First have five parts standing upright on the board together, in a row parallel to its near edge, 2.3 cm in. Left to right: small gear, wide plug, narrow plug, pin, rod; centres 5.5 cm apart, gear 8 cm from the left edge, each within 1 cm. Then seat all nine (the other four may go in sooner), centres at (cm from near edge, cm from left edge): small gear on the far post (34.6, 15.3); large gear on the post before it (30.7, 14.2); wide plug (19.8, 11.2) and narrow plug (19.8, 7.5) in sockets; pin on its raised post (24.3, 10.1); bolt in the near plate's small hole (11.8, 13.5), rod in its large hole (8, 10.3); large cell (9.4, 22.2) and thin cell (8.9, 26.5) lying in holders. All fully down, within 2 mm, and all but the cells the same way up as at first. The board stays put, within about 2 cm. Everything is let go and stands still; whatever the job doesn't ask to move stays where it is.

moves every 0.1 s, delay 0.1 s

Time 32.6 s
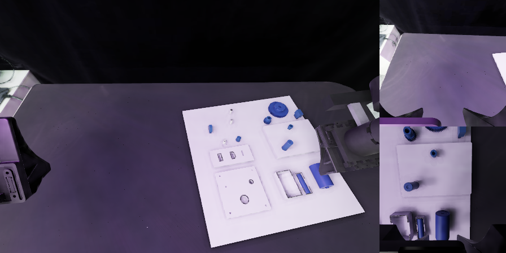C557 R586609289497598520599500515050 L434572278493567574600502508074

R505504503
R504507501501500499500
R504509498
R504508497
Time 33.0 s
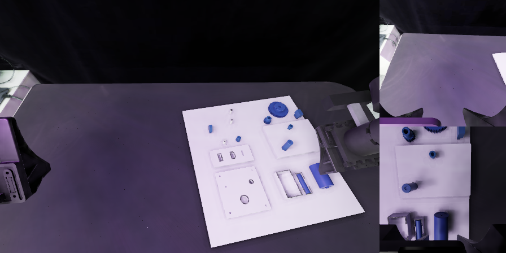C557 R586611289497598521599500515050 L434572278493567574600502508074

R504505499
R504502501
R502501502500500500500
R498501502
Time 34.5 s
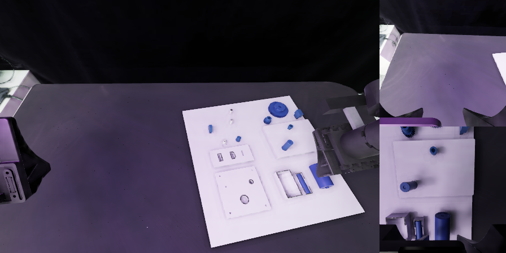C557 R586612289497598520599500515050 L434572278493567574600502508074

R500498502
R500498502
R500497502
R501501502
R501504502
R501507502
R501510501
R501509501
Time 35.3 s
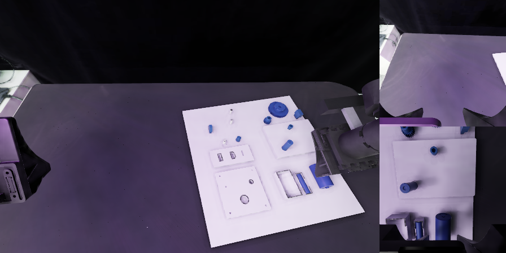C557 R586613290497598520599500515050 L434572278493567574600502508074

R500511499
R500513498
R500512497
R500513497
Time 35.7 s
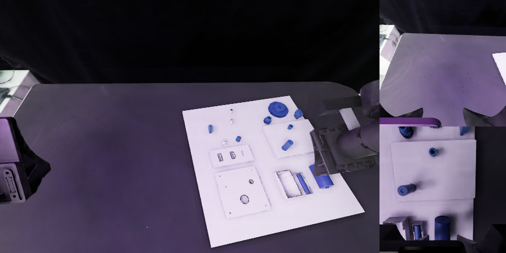C557 R586615290497598520599500515050 L434572278493567574600502508074

R500513498
R500511498
R500509498
R500506498
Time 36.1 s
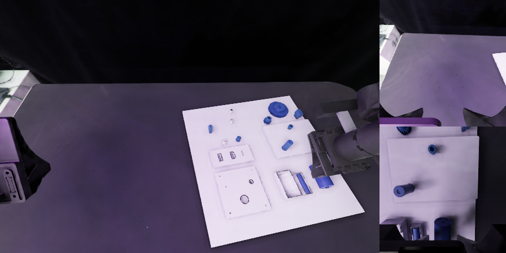C557 R586617290497598520599500515050 L434572278493567574600502508074

R500505498
R500505497
R499506497
R499505497
R500505497
R500506497
R500506496
R500506496
R500505496
R500505496
R504497496502501500500
R508488496505502499500
R507489495505502499500
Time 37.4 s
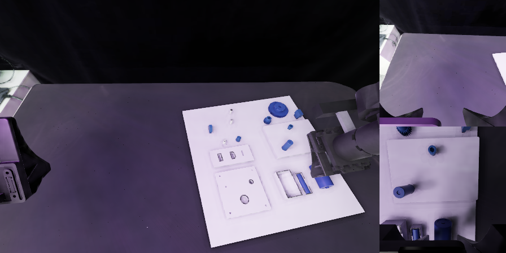C557 R585617290497598520599500515050 L434572278493567574600502508074

R506490495505502499500
R506491497505502499500
R506493497504502499500
R506493498504502499500
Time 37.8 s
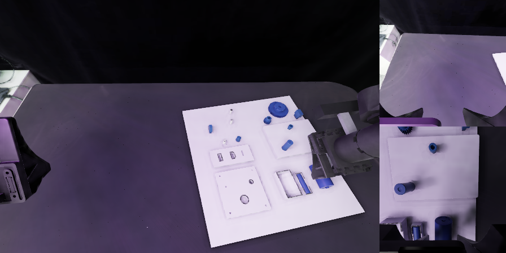C557 R585617289497598521599500515050 L434572278493567574600502508074

R506492498504502499500
R504497497502501500500
R502500497
R501503496500500500500
R500506496
R499507496498500500500
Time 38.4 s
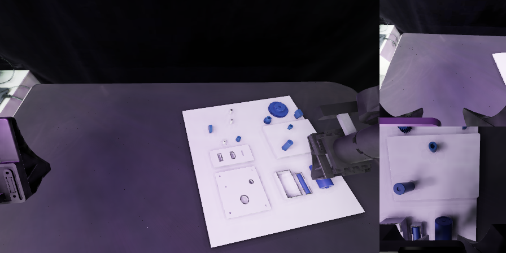C557 R585617289497598521599500515050 L434572278493567574600502508074

R499508496
R500505498
R501501500500500500500
hold
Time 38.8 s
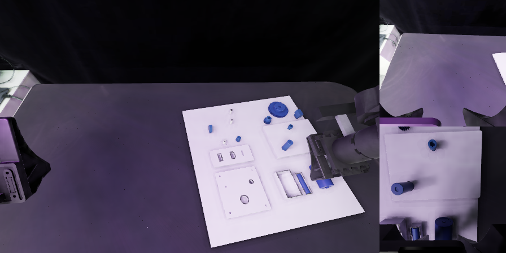C557 R585619289497598520599500515050 L434572278493567574600502508074

R502499500
hold
R501499500
R501499500
R502499500
R502498500
R501499500
R501499500
R502499500
R501499500
R501499500
R502499500
R501498500501500500460
R501499500501500500460
R501499500501500500464
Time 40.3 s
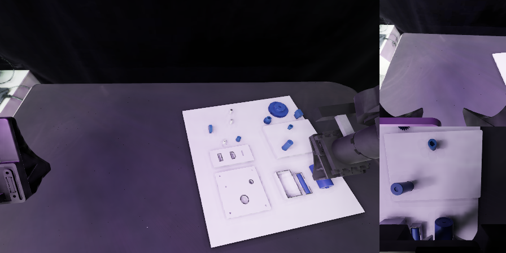C557 R585619289497598520599500515029 L434572278493567574600502508074

R502499500501500499472
R502499500501500499472
R502499500501500499472
R502499500
R502499500
R502499500
R502499500
R502499500
R502499500
hold
R501481502504500499490
R501463503506500499490
R496455502506499499490
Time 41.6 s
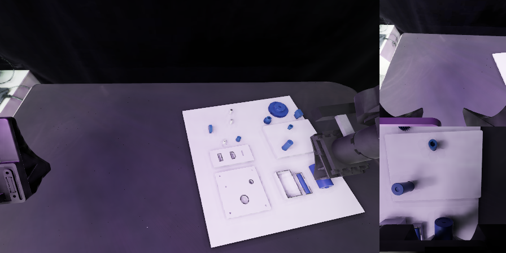C557 R585617289497598522599500515029 L434572278493567574600502508074

R490451499505499499490
R476453493503499500490
R461457487501498502490
R454469480498499502490
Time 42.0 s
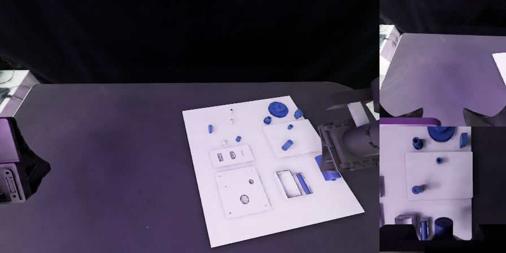C557 R580606290497596529598498517029 L434572278493567574600502508074

R455478476496500502490
R464487476495502501490
R472500480496503501490
R480509485497503500490
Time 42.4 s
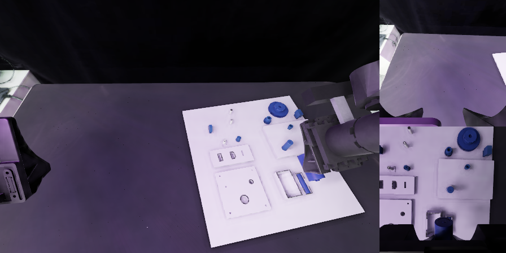C557 R566601287494595530598500521029 L434572278493567574600502508074

R486511491499503500490
R493509498500503500490
R498507503501503499490
R501507503
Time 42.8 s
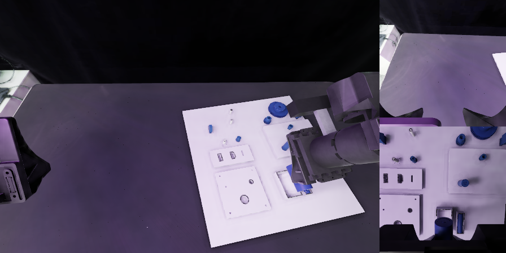C557 R562605284493596527598501520029 L434572278493567574600502508074

R501509501499502499490
R501510499497502499490
R500511499496501499490
R500513498496501499490
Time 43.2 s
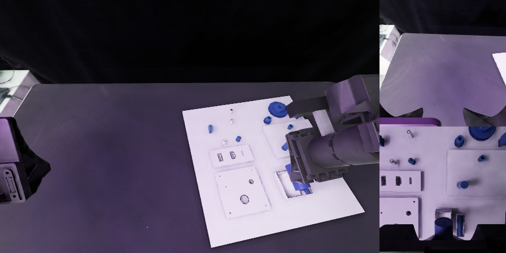C557 R562606285494596528598501519029 L434572278493567574600502508074

R501514498495501499490
R501512497495501499490
R501509497496501499490
R500507498497501499490
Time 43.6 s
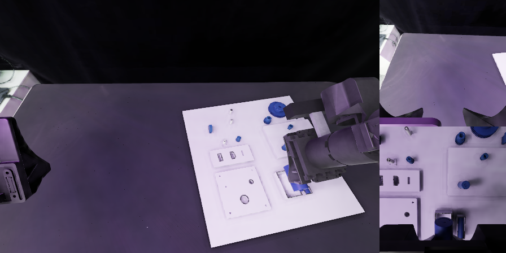C557 R562609285494596526598501519029 L434572278493567574600502508074

R500506498497501499490
R501506497497501499490
R501506497497501499490
R501506497497501499490
R500506497497501499490
R501506497497501499490
R501506497497501499490
R501505497497501499490
R501505497497501499490
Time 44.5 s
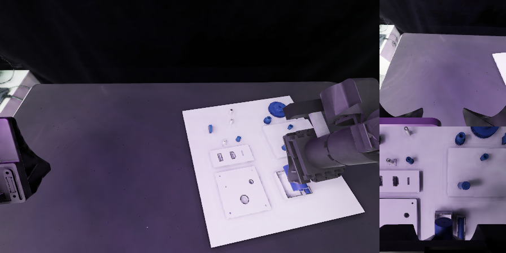C557 R562609285494596527598501519029 L434572278493567574600502508074

R501505496496501499490
R502499496499500501490
R503493496502499502490
R502495495502499502490
R502496495
R502501497501499502490
R502506498499499502490
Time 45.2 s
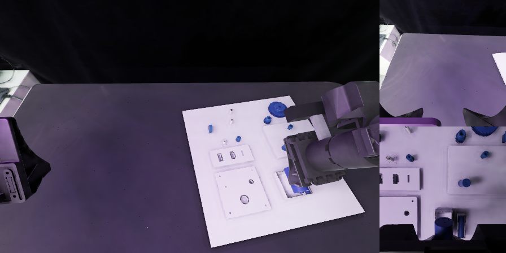C557 R563609283494596527598501520029 L434572278493567574600502508074

R502508498497499502490
R501508498497499502490
R501511498496499502490
R500511497496500500490
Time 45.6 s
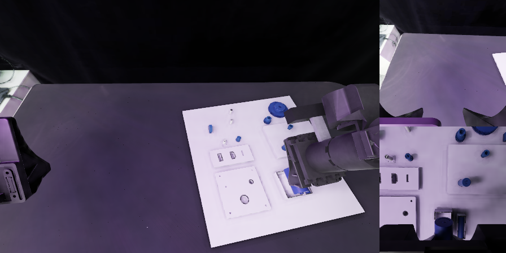C557 R563610284494596528598501520029 L434572278493567574600502508074

R499510496496501499490
R499505497497501499490
R499501498
hold
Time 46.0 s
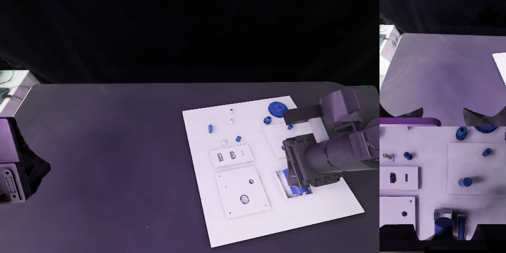C557 R563611283494596527598501520029 L434572278493567574600502508074

hold
hold
hold
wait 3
R501498499
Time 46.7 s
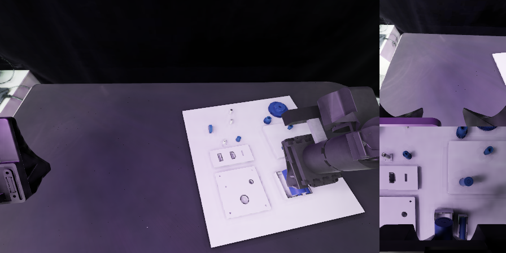C557 R563612283494597525598501519029 L434572278493567574600502508074

R501497500
R501498501
R500498501
R500501500
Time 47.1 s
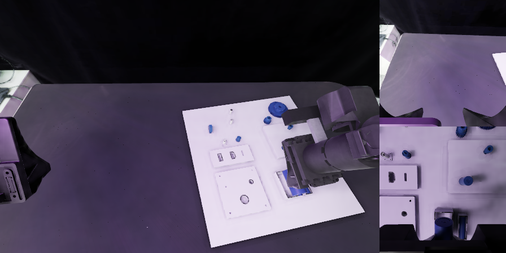C557 R563612283494597525598501519029 L434572278493567574600502508074

R500503500499501500490
R500505499
R500507499498501500490
R500507499497500500490
R500509498
R500507500
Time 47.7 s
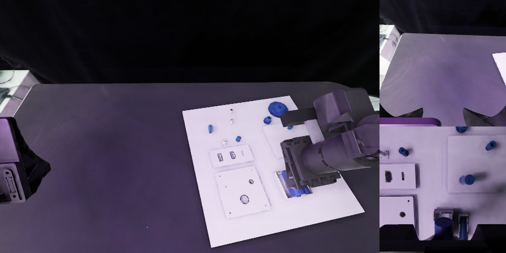C557 R563613283494597523598502518029 L434572278493567574600502508074

R500507500
R500508501
R500508502
R500510501
R500513501497500500490
R500515500497500500490
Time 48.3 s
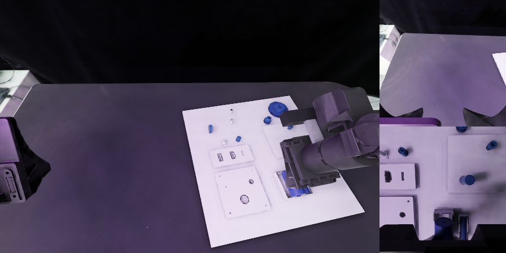C557 R563613283494597522598502518029 L434572278493567574600502508074

R500517499496500500490
R500517499
R500516499
R500516499
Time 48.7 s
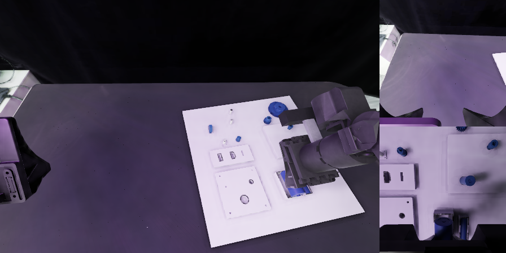C557 R563614283495598521598502517029 L434572278493567574600502508074

R500515498
R500515498
R500515498
R500515498
R500515498
R500515498
R500515498
R500515498
R500515498
R500515498
R500499500501499500490
R500483501503499500490
R501474502505498500490
R501466503507496499490
R501461504509495499490
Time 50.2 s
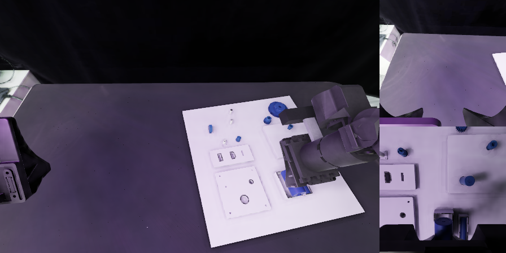C557 R563611283495598521598502517029 L434572278493567574600502508074

R500458504510495499490
R500475502507496499490
R501491500503496499490
R501503497500497499490
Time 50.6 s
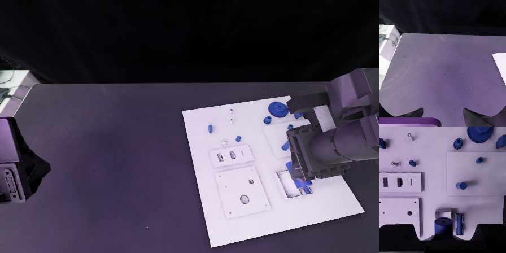C557 R562604285494596528598500519029 L434572278493567574600502508074

R502507497500497499490
R502510497499497499490
R502513497499497499490
R501515497498497499490
R501518497498497499490
R501516499
R501512499500499500490
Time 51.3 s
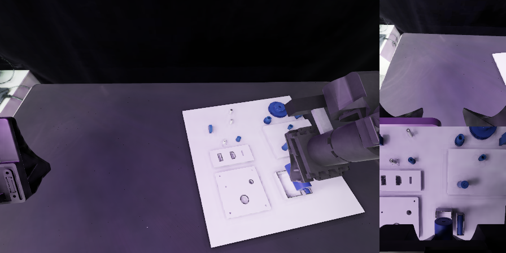C557 R562607284494597525598501519029 L434572278493567574600502508074

R500509501501500500490
R500508501
R500508501
R500508500
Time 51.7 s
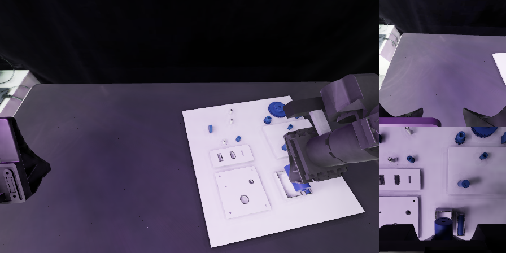C557 R562607284495597525598501519029 L434572278493567574600502508074

R500508500
R500508500
R500508500
R500508500
R500506500
R500502502
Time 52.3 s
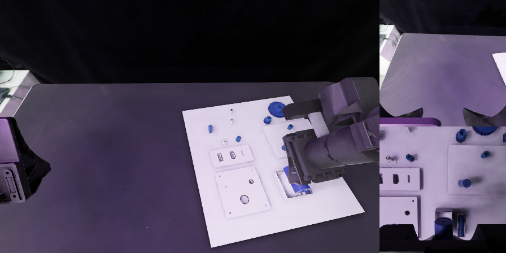C557 R562609284495597525598501519029 L434572278493567574600502508074

R500500502
hold
hold
hold
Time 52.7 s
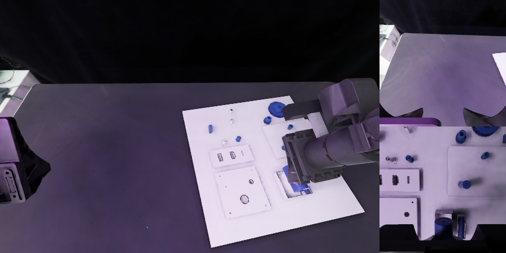C557 R562609284495596526598500519029 L434572278493567574600502508074

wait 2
R502503499499497499490
R503505499498494499490
R503508499497495499490
R502510499496496499490
R502510498496497499490
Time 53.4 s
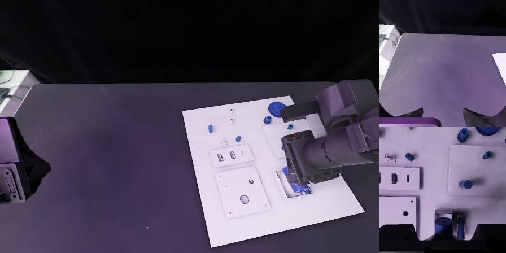C557 R563611284495597524598500522029 L434572278493567574600502508074

R501509498496497499490
R501509498496498500490
R501510498496498500490
R501508499497498500490
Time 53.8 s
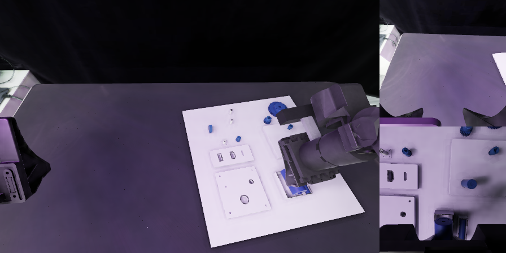C557 R563613283495598520597501523029 L434572278493567574600502508074

R501505500
R501504500
R501504501
R501506500498498500490
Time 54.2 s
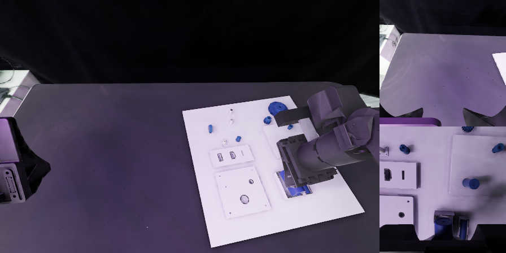C557 R563614283495598519597501523029 L434572278493567574600502508074

R501508499497498500490
R501509498496498500490
R501509497496499500490
R501506498497499500490
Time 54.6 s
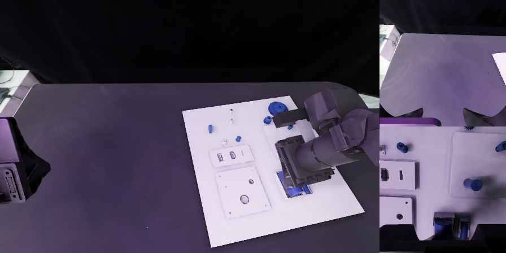C557 R563616284495598517597501523029 L434572278493567574600502508074

R501504497
R501502497
R501502498
R501502497
R501502497
R501502497
R501502497
R501502497
R501502497
R501502498
R501502498
R500502498
R500500498
R500498499499498500490
R500498499499499500514
R500498498499499500513
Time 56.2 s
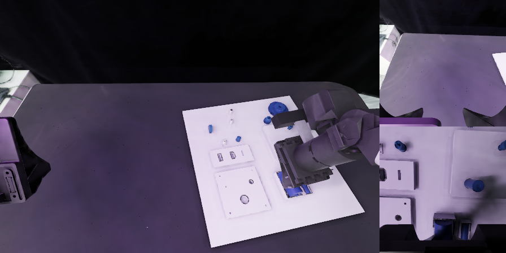C557 R563617284495598517597501523029 L434572278493567574600502508074

R500498498499499500512
R500498498
R500498498
R500498498
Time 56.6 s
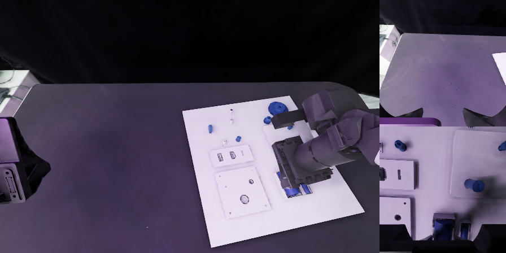C557 R563617284495598517597501524039 L434572278493567574600502508074

R500498498
R500498499
R499483500502500500500
R499467503504500500500
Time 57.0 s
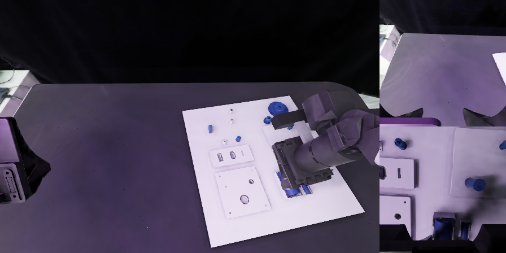C557 R563617283495599515597501524039 L434572278493567574600502508074

R499460503505500500500
R500456507507500500500
R502454513510502503500
R505454517512505505500
